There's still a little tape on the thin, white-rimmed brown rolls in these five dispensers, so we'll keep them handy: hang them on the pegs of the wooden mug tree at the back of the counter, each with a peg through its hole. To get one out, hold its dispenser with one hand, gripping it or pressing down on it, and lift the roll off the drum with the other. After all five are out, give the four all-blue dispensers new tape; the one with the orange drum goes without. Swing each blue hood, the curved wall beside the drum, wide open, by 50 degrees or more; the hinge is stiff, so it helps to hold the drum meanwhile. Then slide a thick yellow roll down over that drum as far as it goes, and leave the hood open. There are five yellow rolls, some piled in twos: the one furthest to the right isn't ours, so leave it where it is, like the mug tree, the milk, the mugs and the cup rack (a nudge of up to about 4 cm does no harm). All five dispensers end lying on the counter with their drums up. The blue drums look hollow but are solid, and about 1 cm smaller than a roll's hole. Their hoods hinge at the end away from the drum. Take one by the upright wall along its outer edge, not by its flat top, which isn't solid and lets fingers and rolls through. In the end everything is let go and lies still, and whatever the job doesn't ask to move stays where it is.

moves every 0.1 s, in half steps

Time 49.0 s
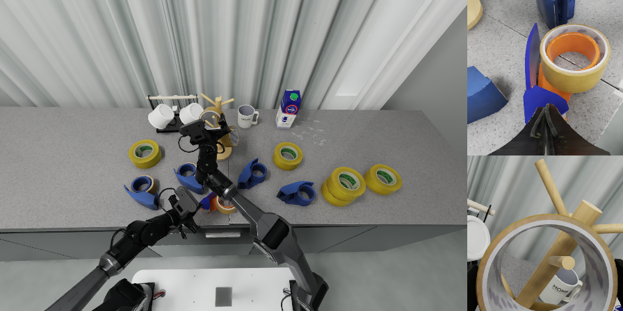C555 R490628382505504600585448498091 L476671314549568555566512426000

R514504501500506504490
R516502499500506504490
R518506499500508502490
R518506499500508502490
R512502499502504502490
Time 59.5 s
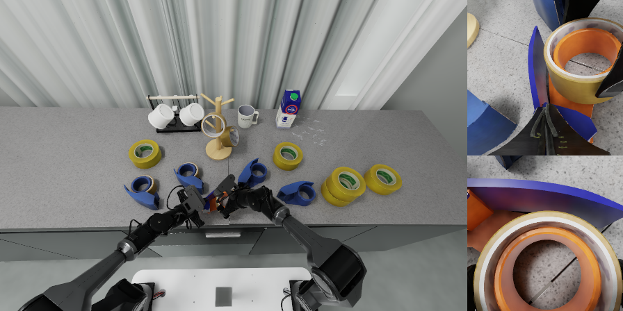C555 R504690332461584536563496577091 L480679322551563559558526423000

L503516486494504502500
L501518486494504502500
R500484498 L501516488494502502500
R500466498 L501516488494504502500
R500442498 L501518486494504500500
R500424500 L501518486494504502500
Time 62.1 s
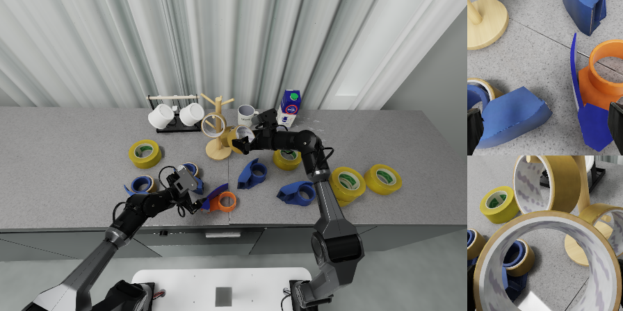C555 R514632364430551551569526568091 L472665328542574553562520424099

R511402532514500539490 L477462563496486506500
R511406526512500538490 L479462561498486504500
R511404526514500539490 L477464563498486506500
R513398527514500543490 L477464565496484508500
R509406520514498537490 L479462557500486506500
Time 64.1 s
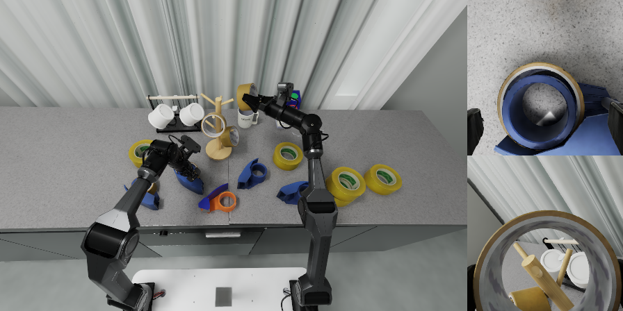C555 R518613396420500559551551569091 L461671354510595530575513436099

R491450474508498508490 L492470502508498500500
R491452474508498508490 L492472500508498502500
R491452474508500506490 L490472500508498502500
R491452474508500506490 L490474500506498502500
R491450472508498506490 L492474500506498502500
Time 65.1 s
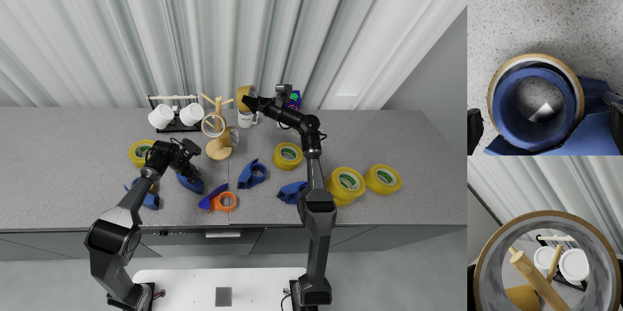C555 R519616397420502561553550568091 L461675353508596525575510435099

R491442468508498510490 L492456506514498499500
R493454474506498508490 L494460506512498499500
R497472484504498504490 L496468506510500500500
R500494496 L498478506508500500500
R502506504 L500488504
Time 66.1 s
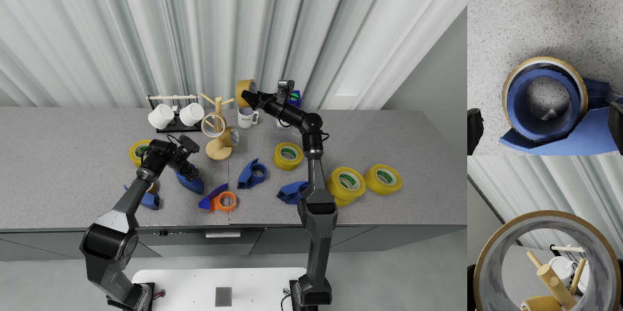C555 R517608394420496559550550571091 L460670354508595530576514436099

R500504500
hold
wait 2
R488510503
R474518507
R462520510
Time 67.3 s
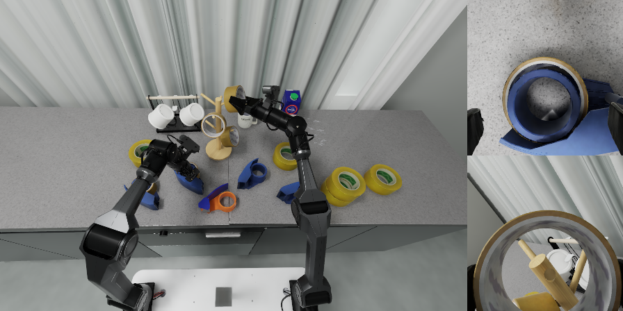C555 R508616396419499559550550571091 L460670354508595530576514436099

R468522509
R480520501504498502490
R490516496
R494506490504498504490
R493490486506498504490
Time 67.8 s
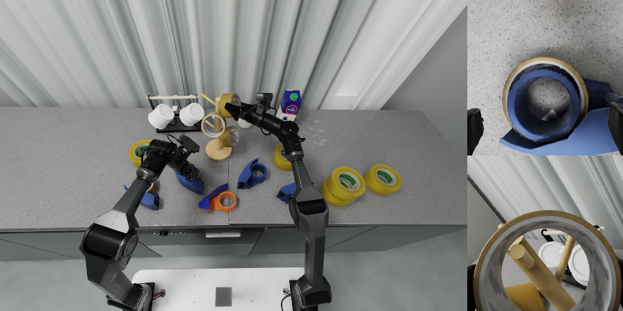C555 R504625398419500559550551570091 L460670354508595530576514436099

R493486484506496504490
R491488482506496502490
R491492482506496502490
R493490488506498502490
R496490494504500502490
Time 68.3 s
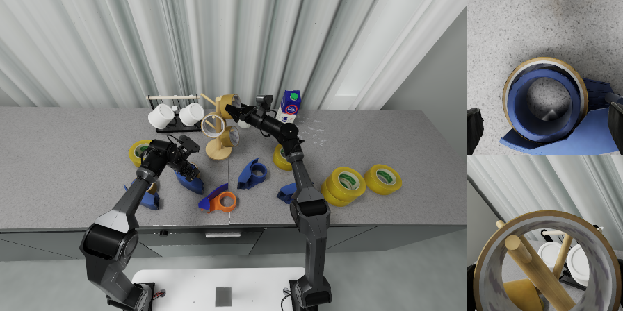C555 R504627398419498559551550570091 L460670354508595530576514436099

R498490496502502502490
R496488494
R494486490
R491486488
R491488488
R491488488
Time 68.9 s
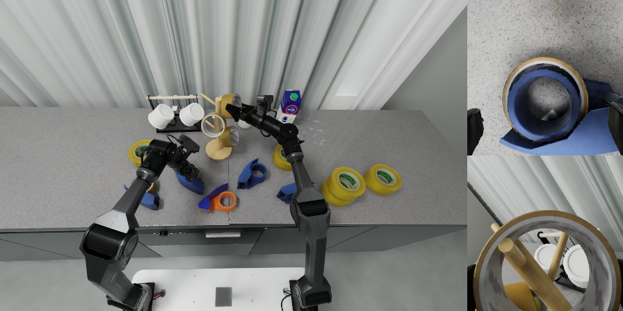C555 R505627399421498561552551569091 L460670354508595530576514436099

R491486488
R491488488
R494488490
R494490492
R496494494
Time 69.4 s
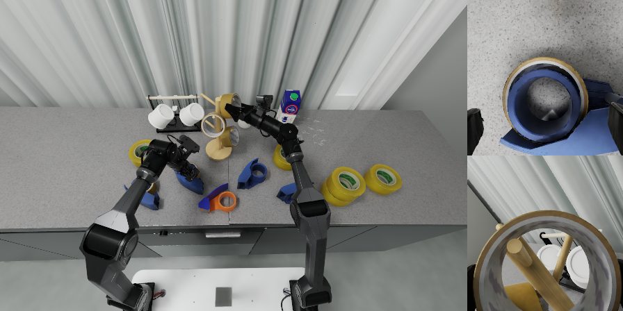C555 R504626398420498560551550570091 L460670354508595530576514436099

R498496496
R498496496
hold
hold
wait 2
R500502500500500500514
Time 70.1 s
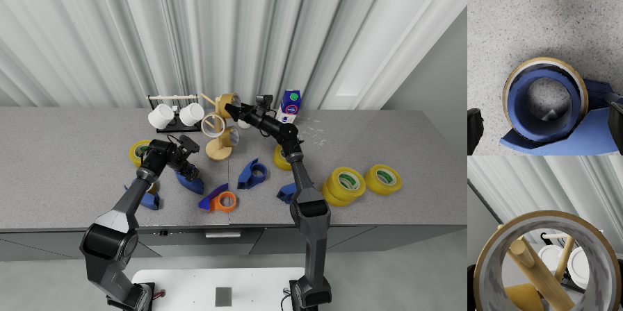C555 R504625398420497560551550570092 L460670354508595530576514436099

R500502500500500500510
R500502502500500500507
R500504502
R510498502
R522492503
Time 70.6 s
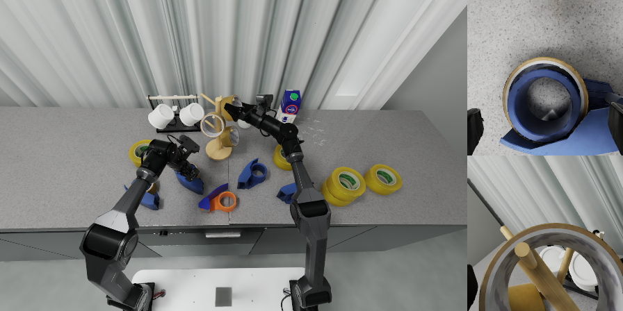C555 R504624398420496560551550570099 L460670354508595530576514436099

R545490488
R569494475
R568518459496498492500
R558538447495496486500
R538546452495494486500
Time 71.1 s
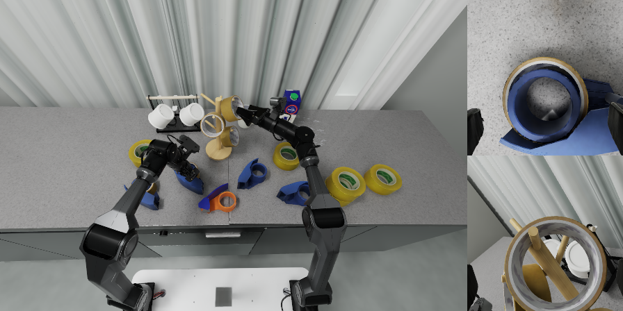C555 R515623390420500560552548570099 L460670354508595530576514436099

R514560451495492484500
R498572450493492482500
R490580448493490480500
R478582447495490478500
R463586446495488476500
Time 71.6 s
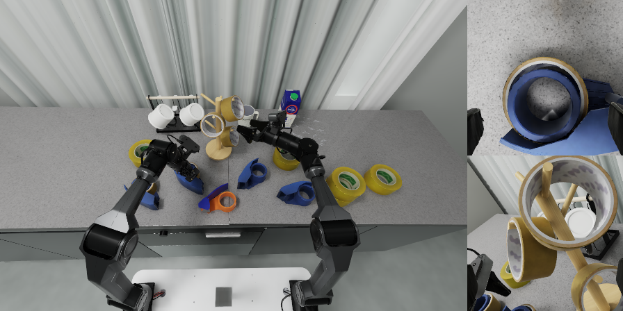C555 R515632378418510557555542572099 L460670354508595530576514436099

R460584450495488478500
R456584456497490476460
R452586458497490476460
R456586462497492476460
R454586460497492476460
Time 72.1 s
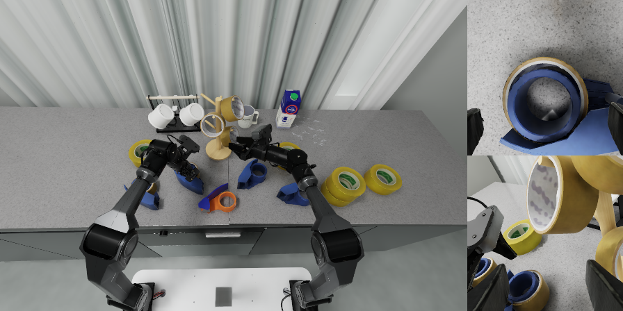C555 R505642367417521551556531577045 L460670354508595530576514436099

R452586458499492474460
R452584458499492474464
R452584456501490474480
R452586454501490474500
R454584458499492476500
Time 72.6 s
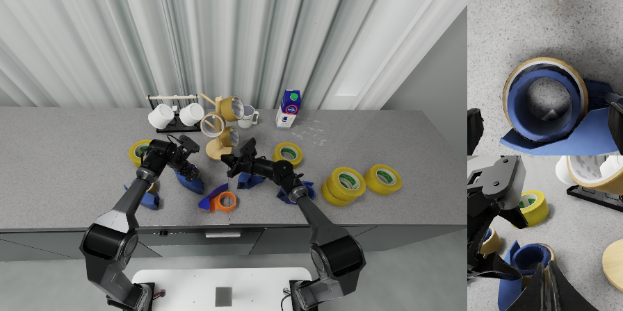C555 R496651357418530549555520581000 L460670354508595530576514436099

R454584458501492474500
R454586456501490474500
R458582460501490474500
R458580460503490474500
R460576464503492476500
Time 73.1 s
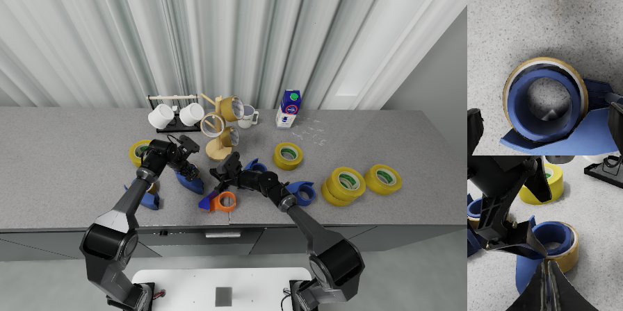C555 R486660347420539546552507585000 L460670354508595530576514436099

R464572468503494478500
R475564477501494480500
R479558483499494482500
R481554487499496484500
R481552489499496486500
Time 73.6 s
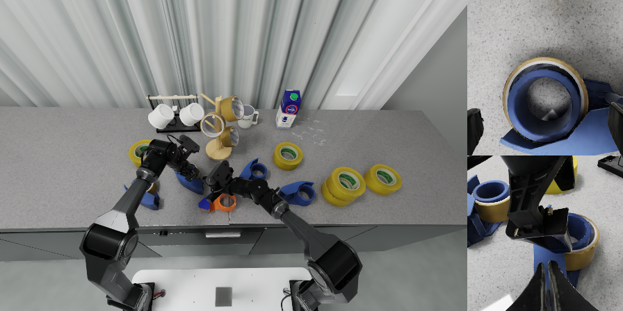C555 R480664341422542545550500587000 L460670354508595530576514436099

R484552491499496486500
R486552495499496486500
R488552495497496486500
R490552496497498486500
R492550502496500490500
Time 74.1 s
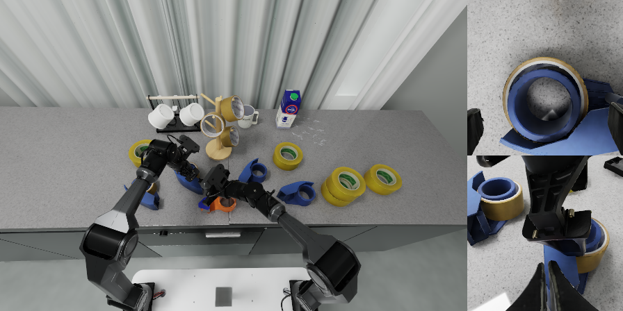C555 R477664339422543545549496587000 L460670354508595530576514436099

R496546508492504492500
R498546510492502492500
R500548508492500492500
R498548506494500492500
R498548506494500490500
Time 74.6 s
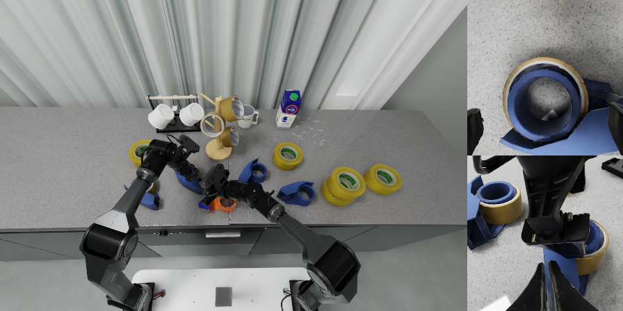C555 R477664340422542547550498586000 L460670354508595530576514436099

R500550506494498490500
R500550504494498490500
R500542504496498490500
R502526502498498494500
R502512500
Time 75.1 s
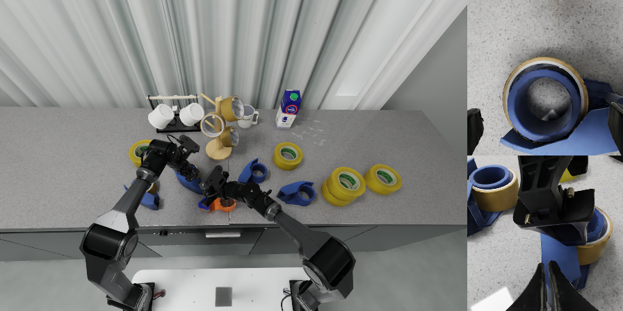C555 R477670340424546545550498587000 L460670354508595530576514436099

hold
hold
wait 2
L502514502
L504526504500500498500
R484516507498504500500 L504536506
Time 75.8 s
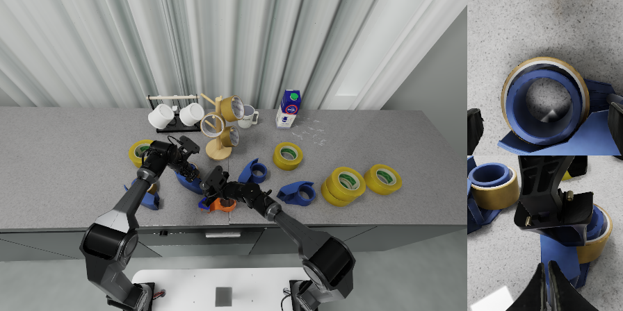C555 R477670340424547545550498587000 L460672354508595531576514436099

R469534513498506498500 L504540508
R470540511 L506542508498500496500
R478532505502502500500 L506544508
R488528497508494498500 L502536508
R494534490512488491500 L500526508
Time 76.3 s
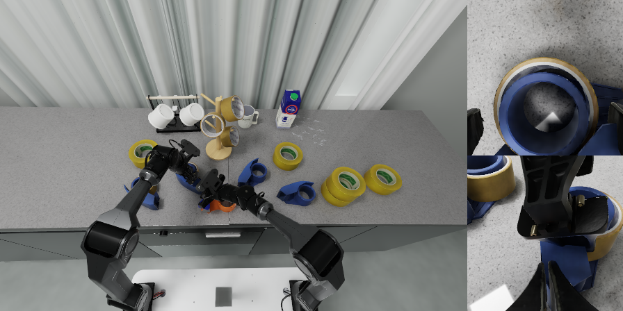C555 R474679342425548546550496586000 L459678356509595531576514436099

R493526488510490492500 L500516506
R493514488506492496500 L498514506
R493514488500494496500 L496514508
R495514488 L502520508
R496516490498498496500 L510524506
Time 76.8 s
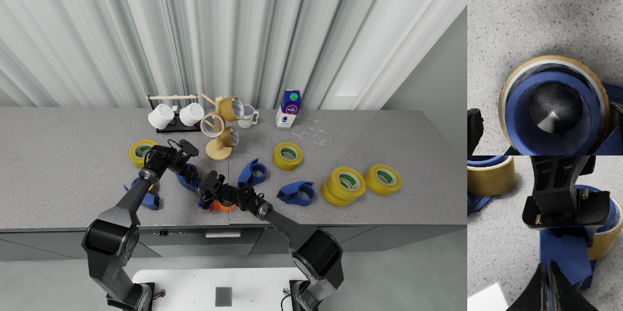C555 R474679342425547546548492587000 L458679357509595531576514436099

R496516490 L512522503
R496516492 L512524499492500490500
R498516494 L510526498485498485500
R498516496 L514526495483500479500
R498516496 L514524493481500477500
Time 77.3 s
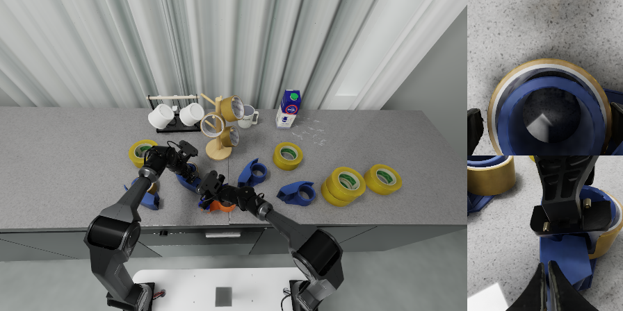C555 R474679342425547546548492587000 L458683357515595527577506437099

R498516494 L516516491485500483500
R498516494 L514510491490500490500
R498518494500500496500 L512506493492502494500
R500518496 L510506496494502496480
R500518498 L508508498494502496480
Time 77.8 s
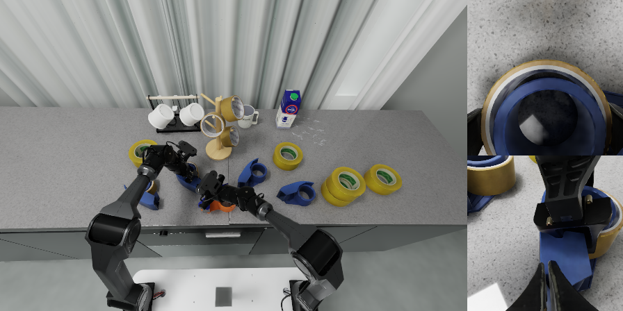C555 R473679342425547546548492587000 L459684357519595524577501436091

R502516498 L508508496494500496489
R502516498 L508506496494500496490
R502516500 L508506496494500496490
R502516500 L508506496
R502516500 L508506496
R502516500 L508506496
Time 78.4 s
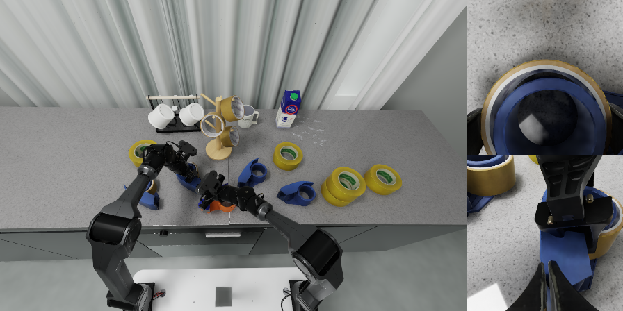C555 R473679342425547546548492587000 L459684358519595523577500436090

R502516500 L506506496
R502514500 L506506496
R502516498 L504506496
R502516498 L504506496
R502514500 L502506496
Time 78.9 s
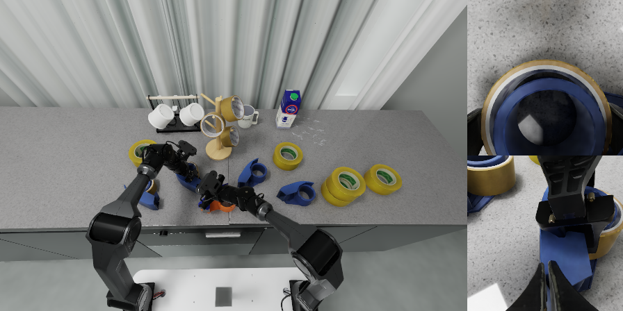C555 R473679342425547546548492587000 L459684358520595523577499436090

R504516500 L502506496
R504516500 L502506496
R504514500 L502488496
R502514500 L502470496
R502516498 L504446496504500500490
R502516500 L504424498510498500490
R502514500 L504402504520496497490
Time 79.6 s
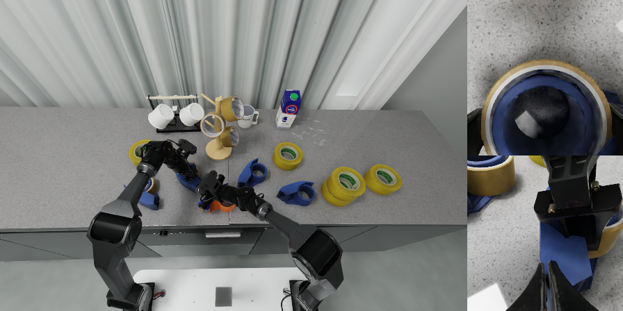C555 R473679342425547546548492587000 L460680357520596521577497437090

R504514500 L502384504528496497490
R504516500 L500406502526496497490
R502516500 L498416510522492491490
R502516498 L497424518519488487490
R500486502496504502500 L497428526517486481490
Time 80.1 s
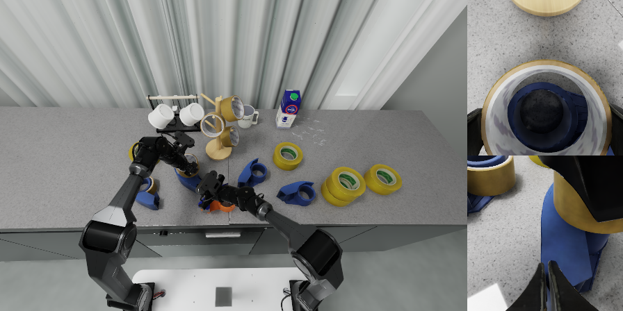C555 R473679342425547546549492587000 L461668358524592530579499439090

R500454506494508508500 L495432528517484477490
R498448506494510508500 L493442524515486481490
R508426502496508510500 L497444528513486477490
R520400499501510514500 L500442534513484473490
R522392493501510516500 L500440540511482467490
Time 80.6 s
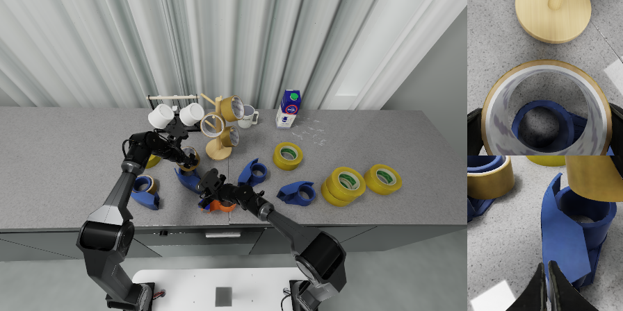C555 R475676341427550546553499585000 L460662362535587534584488447090

R522396491499510518500 L498444542508480464490
R511414487491512518500 L498446544506480462490
R501428488483514521500 L500446542506480462490
R491438486477516523500 L502444542506482462490
R481440483475516525500 L502442540506482462490
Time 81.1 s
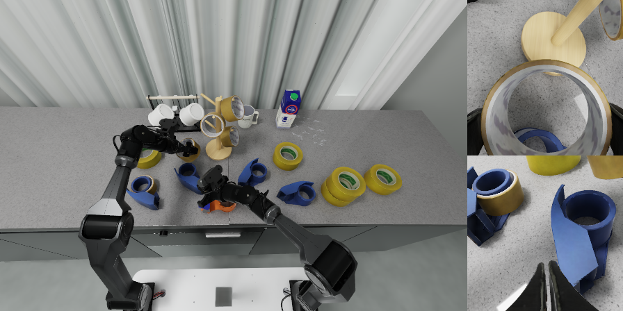C555 R475670336426551544558516580000 L460659370549578538585467459090

R475442483475518527500 L502438540506482460490
R473442485475518527500 L500436540506482460490
R473442489473520527500 L500434540506484460490
R474442491473522527500 L500430538506484460490
R472446491471522527500 L500430536506484458490
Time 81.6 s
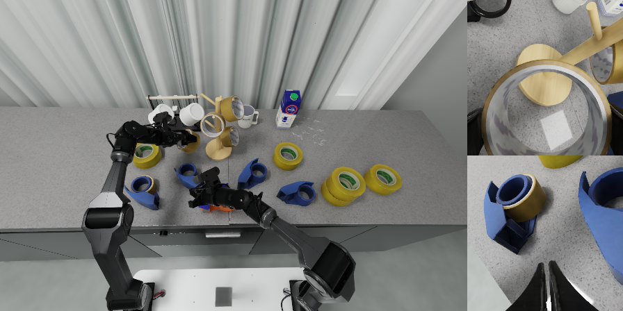C555 R469669329424552539562542566000 L459655378562567542579446471090

R470450491471520527500 L502426534506486458490
R470452493471520527500 L502424534506486458490
R470452493473522527500 L499422532506488458490
R468452493473522525500 L499420530506488458490
R468448495473522525500 L499418528506490458490
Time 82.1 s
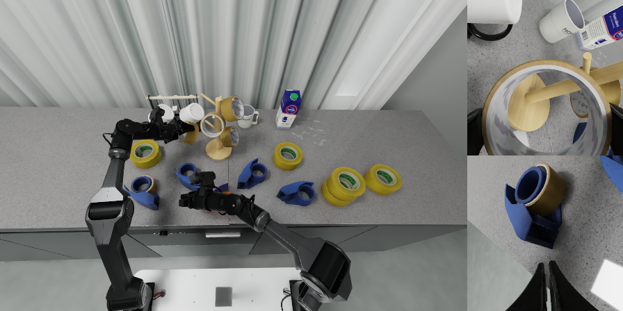C555 R463669322422554532563565543000 L457652385572552546566427481090

R470446497473524527500 L503418526506490456490
R470446497473524527500 L505416526506492456490
R468444497473524527500 L507416524506494456490
R468442499475524527500 L507414524506494456490
R470440499475524527500 L509414520506496458490
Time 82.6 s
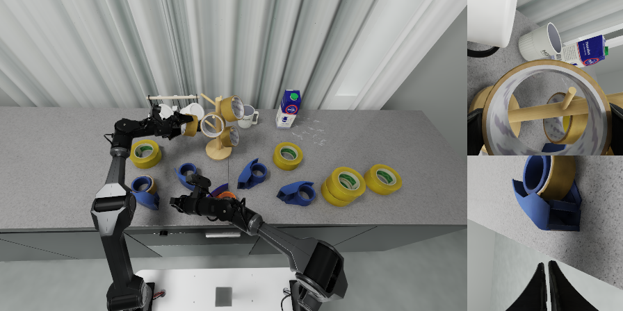C555 R456669316421555527560578517000 L458649392579538548549414488090

R470438501477522527500 L511412518506498458490
R472436503479522527500 L517412513506500460490
R472436503481522527500 L520412509506502460490
R476438503485520525500 L524414503508504464490
R480436507491518522500 L528414497509504468490
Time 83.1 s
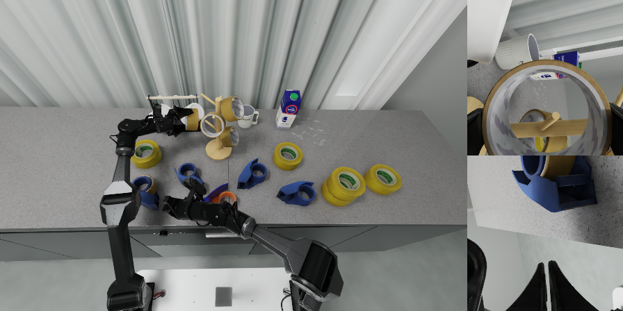C555 R449669309419554522553584488000 L459648398585522548528404494090

R489438517501514520500 L522416491511502475490
R495438520509512516500 L517418485511502483490
R497448520513508511500 L511428485514500489490
R499454518512506509500 L507436488512500493490
R499454518514506509500 L507436488512500493490
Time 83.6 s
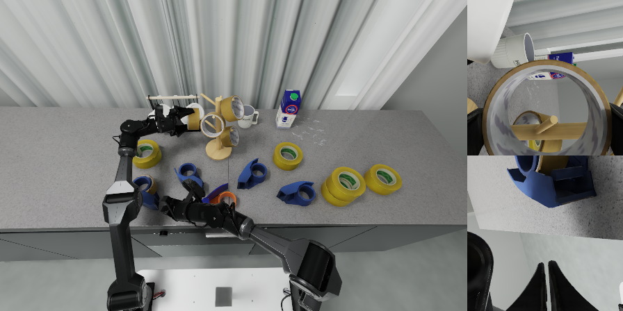C555 R449670308420556521553583482000 L461648399586519548524403496090

R499456518514504509500 L507434488512500493490
R499458518514504509500 L507440488512500495490
R499460516514504509500 L508442490512500495490
R501460516512504509500 L506444490512500495490
R501464516512504507500 L506444490512500497490
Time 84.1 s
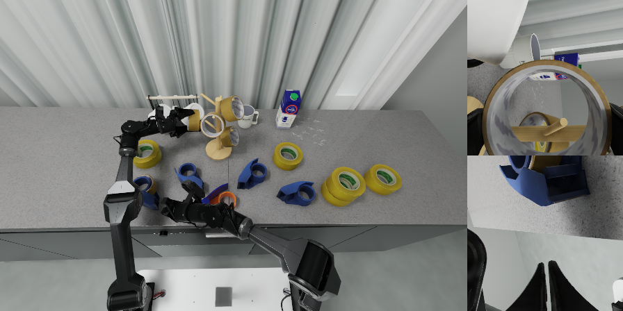C555 R449672307420557519555582484000 L460651400585521548525403497090

R501464516512504507500 L508440490512500497490
R501460520512506509500 L507434488514500495490
R501454520513506511500 L509428486514500493490
R501452520515508511500 L509426484514500493490
R501452522515508511500 L509424484514500493490
